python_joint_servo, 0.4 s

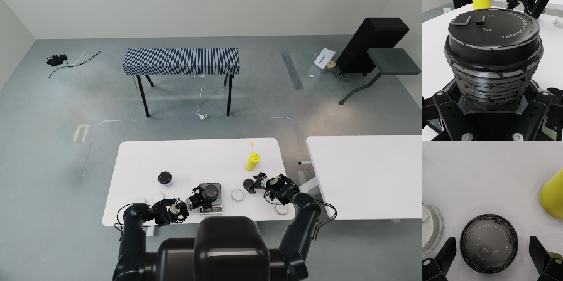R joints 64 -31 -26 55 80 -5 -22, 426 -271 36, 31 36 -88, 77 -64 1, 87. L joints -48 7 24 -62 -70 -29 -7, 348 -9 65, 45 -78 -43, -87 -49 0, 84. Camera 56 4 1252, 49 -1 -87, -2 -100 1
right.servo_j([1.117, -0.547, -0.448, 0.963, 1.399, -0.087, -0.384])
right.gripper.move(0.087)
left.servo_j([-0.845, 0.125, 0.412, -1.079, -1.216, -0.500, -0.121])
left.gripper.move(0.084)

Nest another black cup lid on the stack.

right.servo_j([1.068, -0.476, -0.445, 0.854, 1.403, -0.061, -0.410])
left.gripper.move(0.077)
